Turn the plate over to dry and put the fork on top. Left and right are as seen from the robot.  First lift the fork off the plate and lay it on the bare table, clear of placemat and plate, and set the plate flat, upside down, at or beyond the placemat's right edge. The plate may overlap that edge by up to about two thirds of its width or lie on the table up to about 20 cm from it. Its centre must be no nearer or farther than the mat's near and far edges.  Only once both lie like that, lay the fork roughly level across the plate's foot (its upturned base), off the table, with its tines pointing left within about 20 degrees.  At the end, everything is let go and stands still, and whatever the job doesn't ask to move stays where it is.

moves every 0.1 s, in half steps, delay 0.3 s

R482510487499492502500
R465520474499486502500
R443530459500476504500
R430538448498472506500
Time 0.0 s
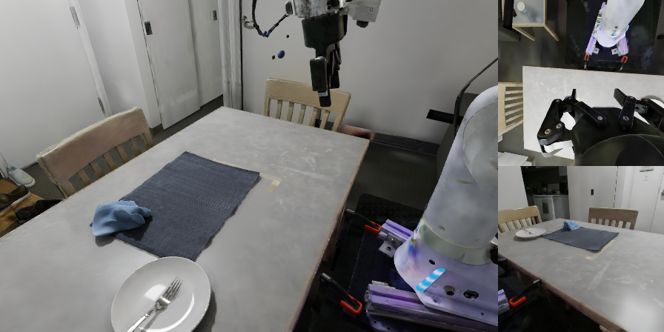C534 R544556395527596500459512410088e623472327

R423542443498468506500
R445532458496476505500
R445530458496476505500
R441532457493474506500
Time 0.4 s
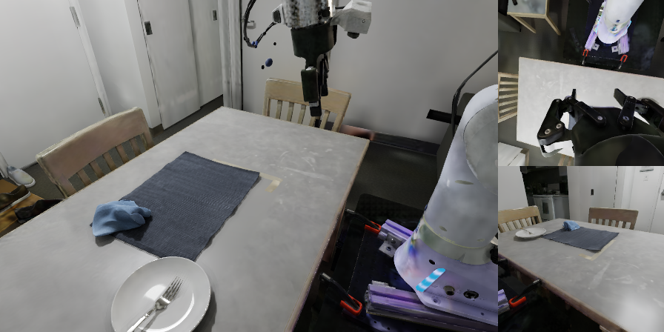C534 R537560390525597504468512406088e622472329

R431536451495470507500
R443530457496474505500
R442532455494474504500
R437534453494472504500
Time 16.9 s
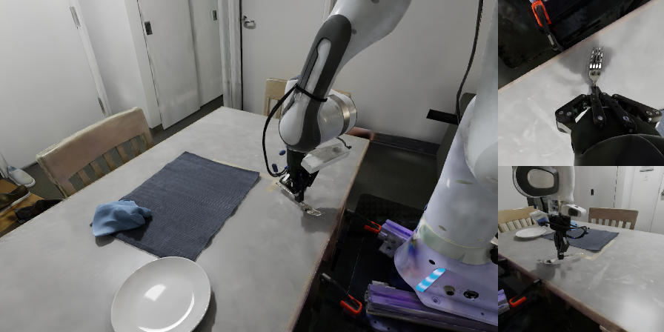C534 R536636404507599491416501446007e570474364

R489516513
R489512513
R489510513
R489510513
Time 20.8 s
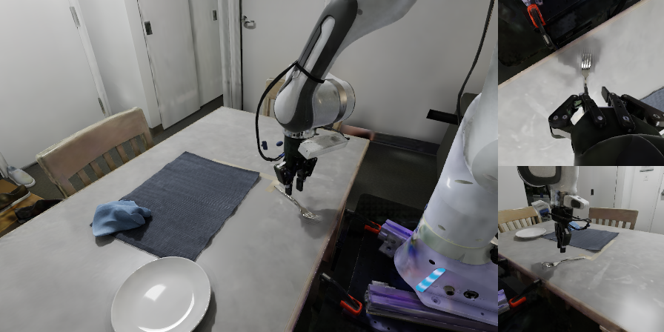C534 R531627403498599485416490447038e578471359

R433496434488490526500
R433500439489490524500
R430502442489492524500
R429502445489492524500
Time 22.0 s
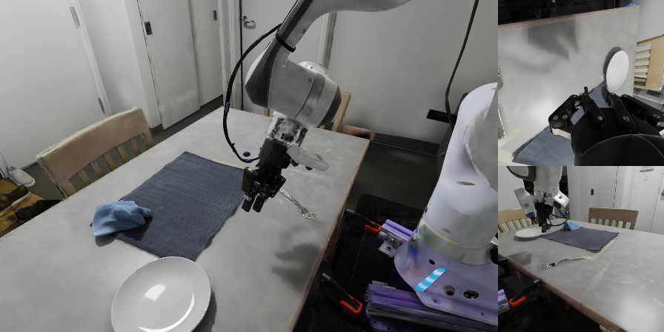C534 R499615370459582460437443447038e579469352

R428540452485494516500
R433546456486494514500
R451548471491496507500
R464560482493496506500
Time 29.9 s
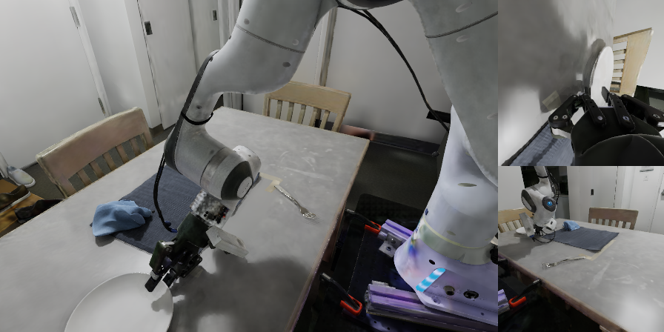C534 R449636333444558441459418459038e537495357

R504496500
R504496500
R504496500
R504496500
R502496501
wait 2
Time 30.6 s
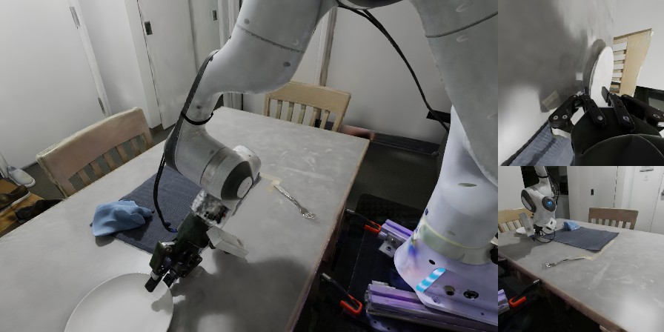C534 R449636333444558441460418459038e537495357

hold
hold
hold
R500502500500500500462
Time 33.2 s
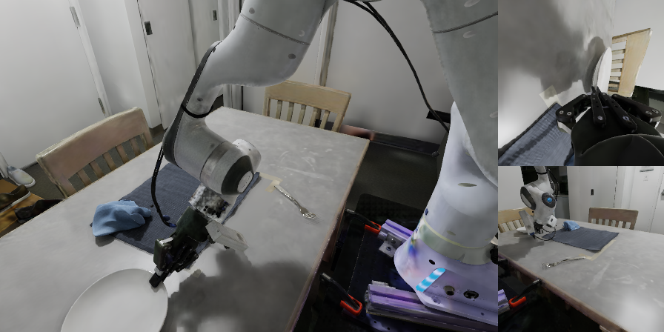C534 R449632335445561443458421455006e540491356

R555412593528502472495
R556430585525502473495
R546454560518502479495
R540458558518502479495
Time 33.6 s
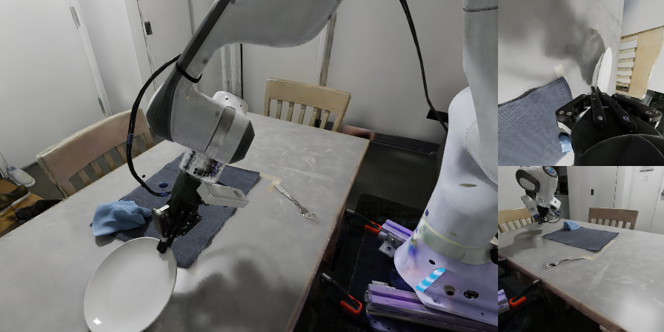C534 R453619348458579455448438441006e551481352

R539456562521502478495
R540452570524500477495
R534454558518502481495
R537452556517502483495
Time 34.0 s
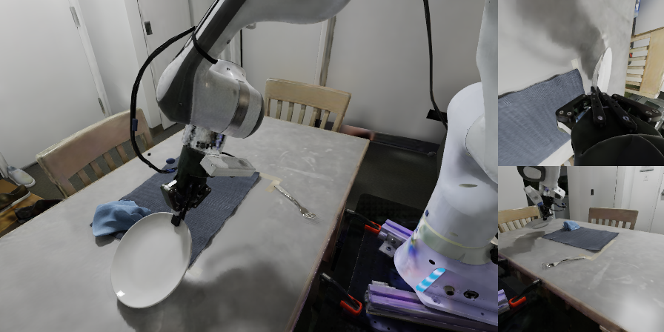C534 R459612359468587464443451434006e559476351

R540450560518500479495
R545448568520500475495
R537452555516502480495
R533450559516502480495
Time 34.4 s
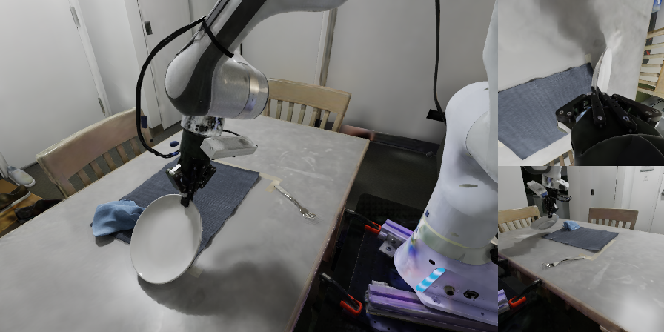C534 R463608370476594475439465428006e563474351

R533450566518500479495
R535448577524500477495
R527456564520502480495
R529456566520502480495
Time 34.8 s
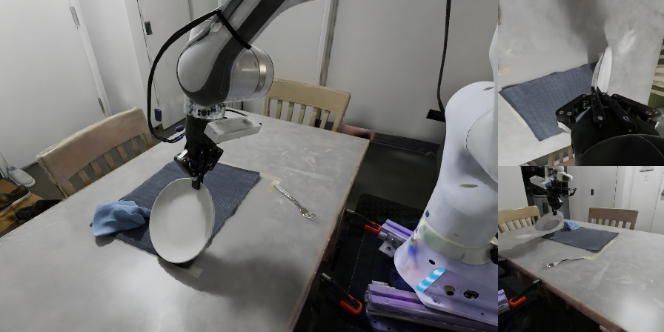C534 R469603380485598484437478425006e568473351

R533458572521502478495
R537454584526500476495
R530460569520502480495
R530460573523502479495
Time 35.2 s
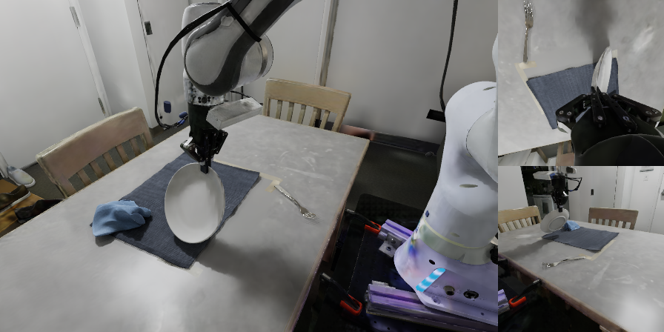C534 R473598390494600494437492423006e570472352

R533460578526502478495
R537460591529502474495
R528466573523502479495
R528468579525502479495
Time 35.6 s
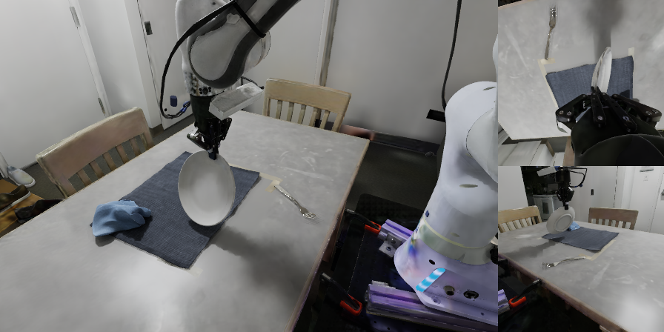C534 R477595400503600505438506422006e570472353

R530472586528502476495
R535472601531502473495
R526478580525502479495
R524480584527502478495
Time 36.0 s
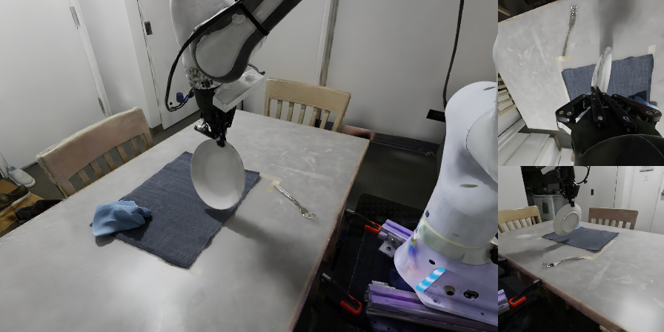C534 R482591410512598516440520422006e570472353

R528480592530502477495
R534478604533502474495
R524480584527502480495
R525484588527502478495
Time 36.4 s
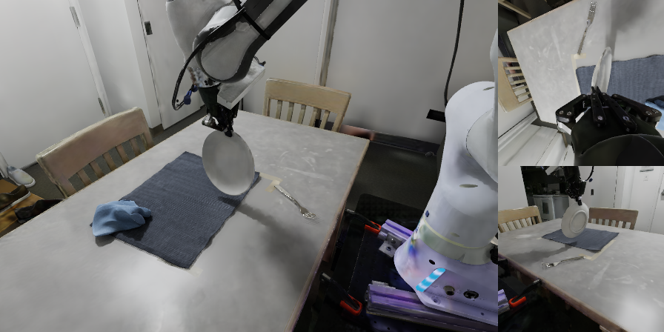C534 R487589420520594527443533425006e569472354

R527484593532502478495
R533484606535502475495
R534490613538502474495
R536494616538502472495
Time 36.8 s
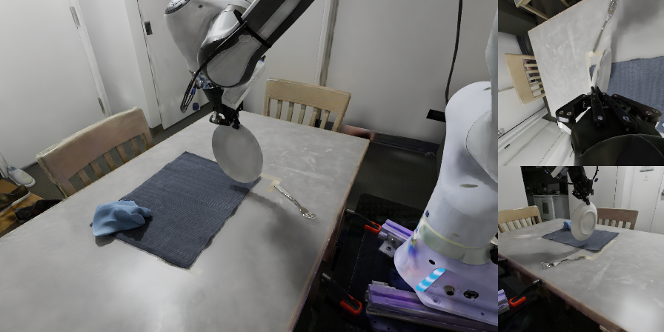C534 R491588431528589537448546429006e566474355

R536496616538500472495
R523494588529502479495
R520496589531502480495
R522494594534500478495
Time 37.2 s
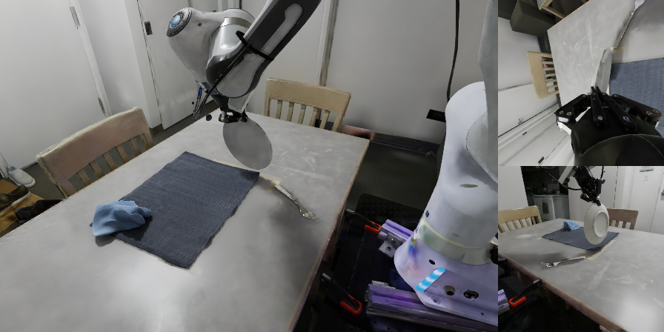C534 R497589444536579550454562436006e561476357

R528496607537500475495
R523494588531500480495
R522500589534500478495
R521504593539498476495
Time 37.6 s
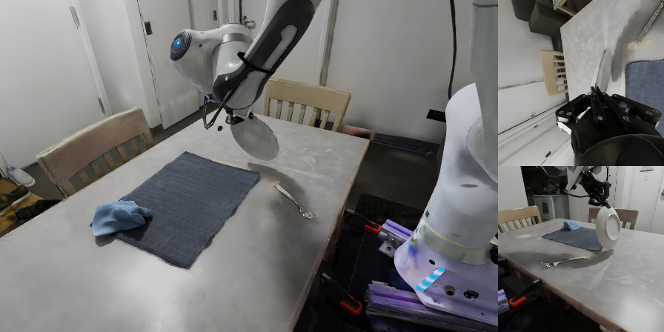C534 R501591454542569558460572443006e555480359

R521506593539498476495
R519518591542498473495
R515524585542498473495
R510522576542498473495
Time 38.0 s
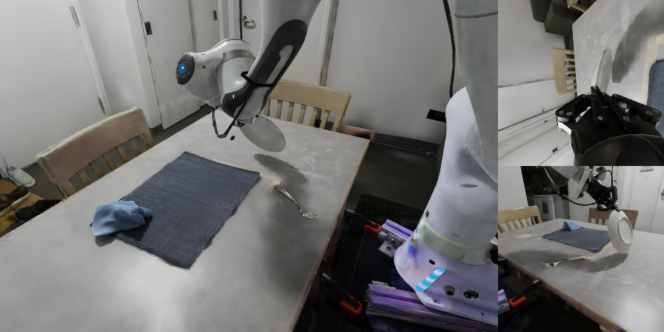C534 R506595465547558567468582452006e549485361

R501510560536498479495
R494506549532498482495
R490500539529496485495
R491496535526496486495
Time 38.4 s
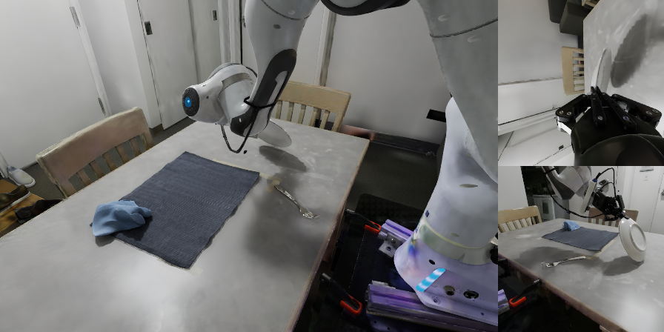C534 R510602473552543574477590464006e540493363

R493494531524496488495
R493496529521498489495
R494498528521498489495
R496500526521498491495
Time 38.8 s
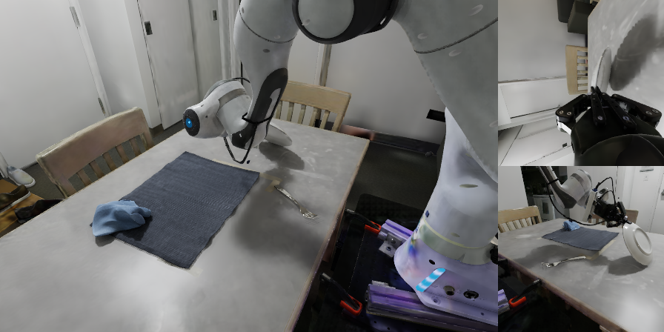C534 R510606476554534577482594471006e534500363

R496502526519496490495
R495502524518496492495
R496498522515498493495
R495496519513498494495
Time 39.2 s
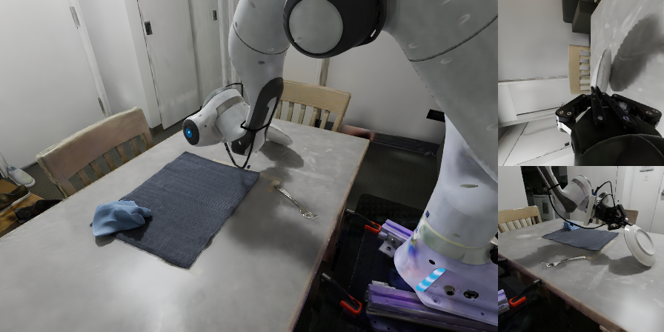C534 R510608478555528579485596476006e532504363

R495494519510498495495
R496492518510498497495
R496492518510498497495
R496492518510498497495
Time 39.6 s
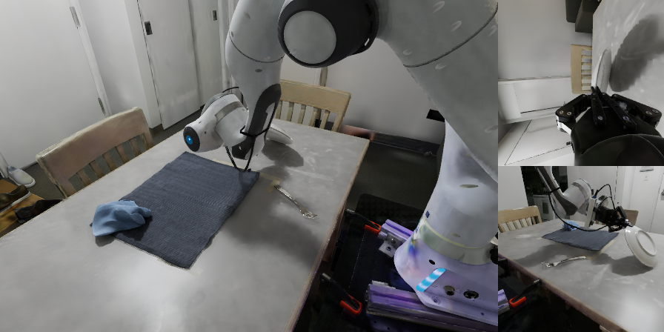C534 R510609478555525580487597479006e530507363

R496490516508498496495
R497490514508498496495
R498488510505498498495
R499488504
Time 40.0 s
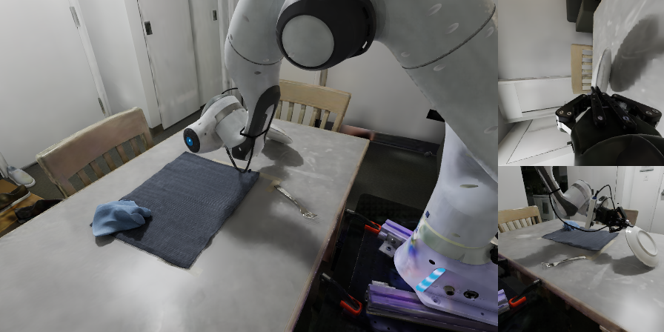C534 R510609479555524580487597480006e529508363

R500490500
R501494498
R501496496
R501498496
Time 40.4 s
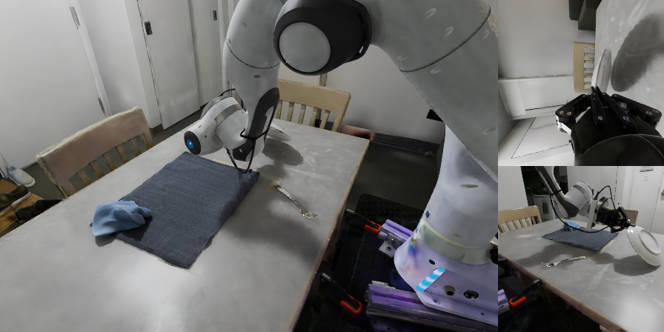C534 R510609481554521581489598483006e529509363

R501498496
R497502490498500499540
R493508485498500499540
R491514479497500501540
R486524474494500504540
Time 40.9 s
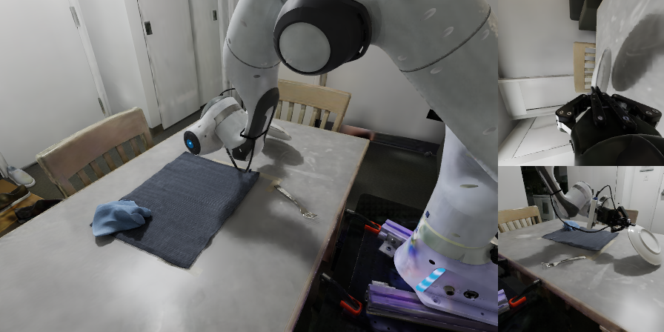C534 R510608481554520581489598483006e529509363

R488536474489502507540
R490546475488502508536
R495556479483502511527
R498566482480504514518
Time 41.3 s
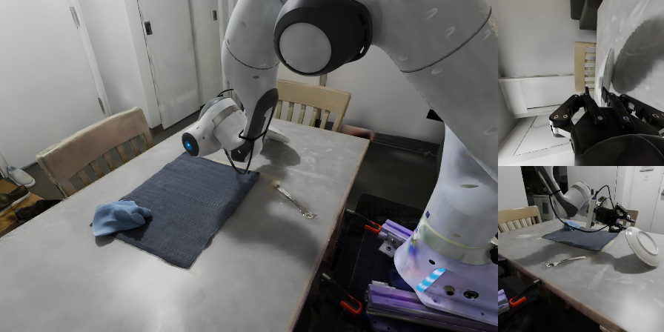C534 R508608479554520582489598484038e528509363

R499580485474504518509
R499592487471504519500
R500596489466504522500
R500596489464502523500
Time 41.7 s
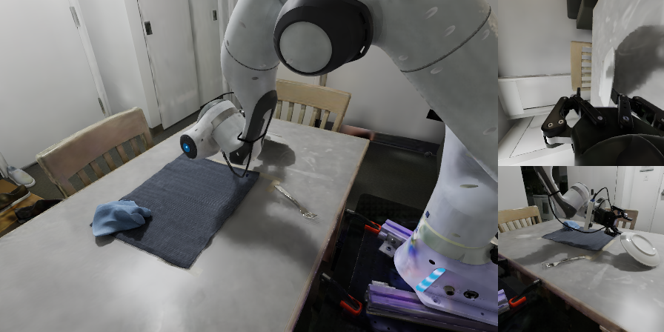C534 R507612477553524581487597480070e528509363

R499588491464502521500
R500578489465502519500
R499564487468502516500
R497554486471500515500
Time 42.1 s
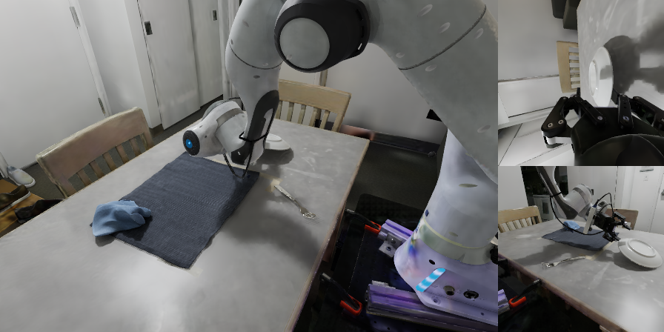C534 R506622477551537578478593470070e529510367

R489540477476500512500
R484528468479500509500
R479520460477500511500
R473518452474500514500
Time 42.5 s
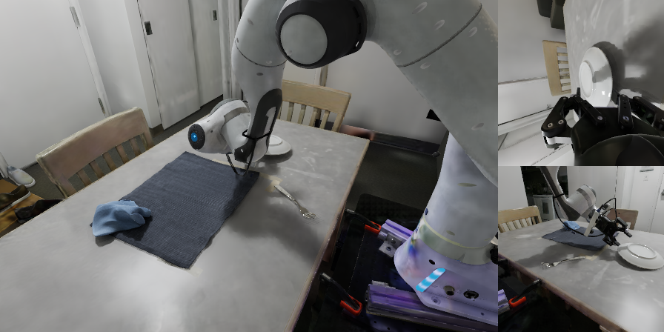C534 R507629477548548573472588461070e531510371

R471510446465500519500
R474504443459500523500
R481484448451502529500
R488464453448504532500
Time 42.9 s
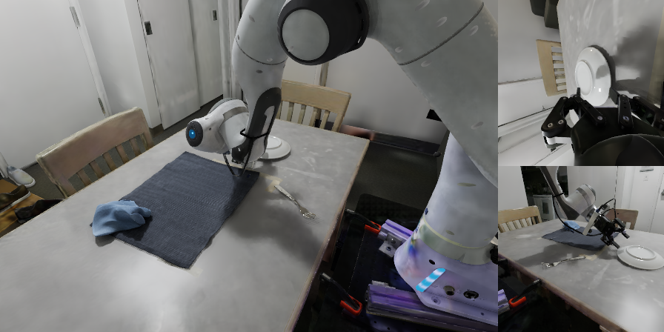C534 R504631474546553571469585456070e532508372

R495448462444506535500
R497438469445506539500
R501436475447506540500
R501436479449506541500
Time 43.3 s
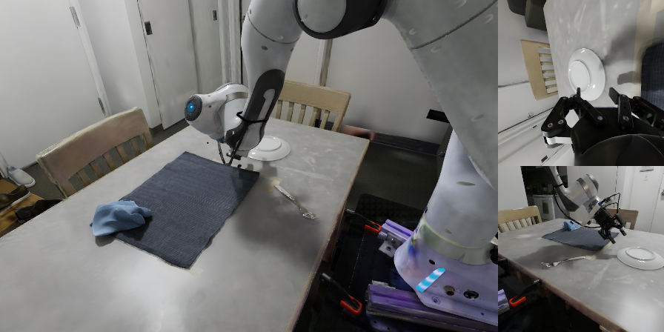C534 R501627470542570558459572443070e539501374

R501440481450504541500
R497440484452504542500
R494462483467502532500
R492482482480500520500
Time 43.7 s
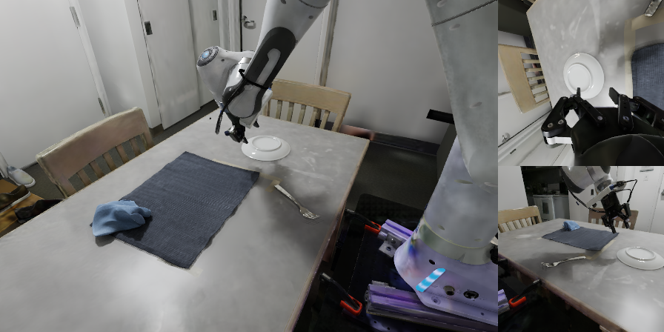C534 R502616470531588537445548432070e552491379

R489502477488498510500
R485512471491496507500
R488512476492498505500
R490510481493498506500
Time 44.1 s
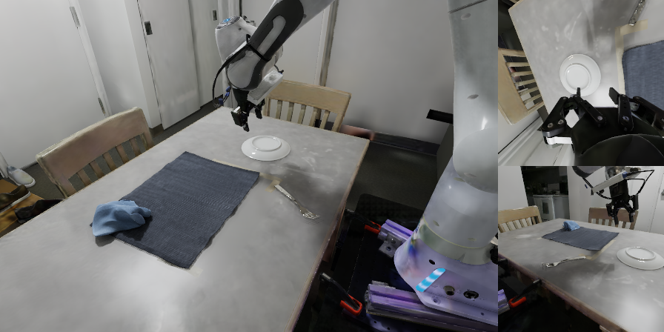C534 R503608471520595523438531428070e560486381

R495506490496498505500
R497504497
hold
hold
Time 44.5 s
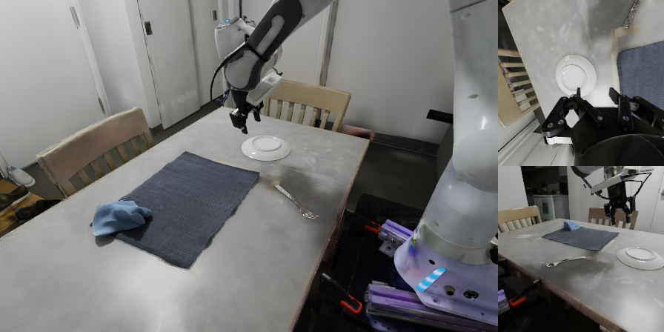C534 R502610468519596521438528426070e560486380

hold
hold
hold
hold
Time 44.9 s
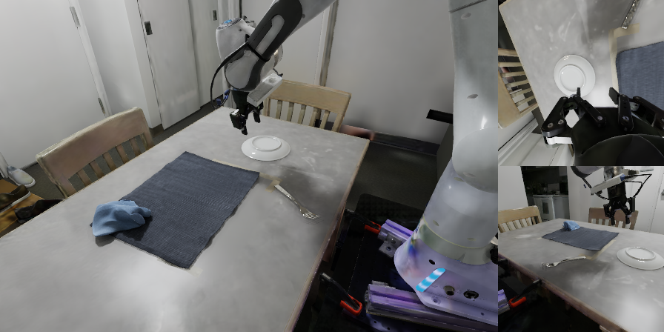C534 R502610468517596520438526426070e561486381

hold
R514502475497504503500
R526506452494508504500
R539510429493512506500
R548508418493514506500
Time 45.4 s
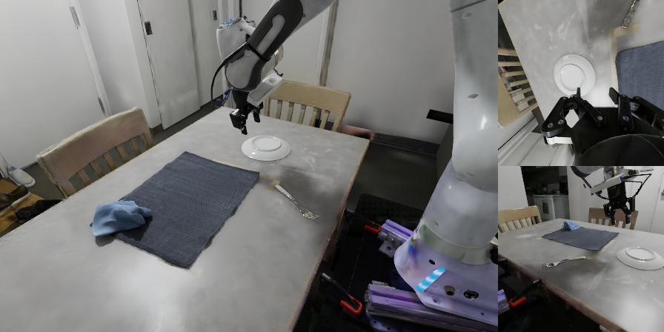C534 R501610468517597520438526426070e561485380

R549506416495514507500
R547506413495516507500
R548506411495518507500
R548506411495520509500
